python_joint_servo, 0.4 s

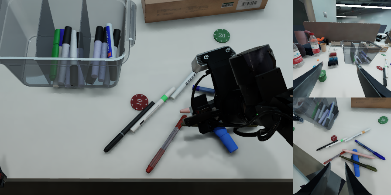R joints 26 86 63 -33 -13 5, 333 -107 128, 37 43 -83, 46 -86 -24, 37. L joints -1 2 1 2 0 0, 250 300 178, 100 -1 -1, -1 -100 0, 88. Camera 0 1 847, 44 -1 -90, 2 -100 2
right.servo_j([0.447, 1.498, 1.099, -0.578, -0.222, 0.079])
right.gripper.move(0.037)
left.servo_j([-0.012, 0.032, 0.023, 0.044, -0.002, 0.004])
left.gripper.move(0.088)

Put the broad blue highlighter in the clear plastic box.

right.servo_j([0.391, 1.393, 0.924, -0.548, -0.141, -0.081])
right.gripper.move(0.038)
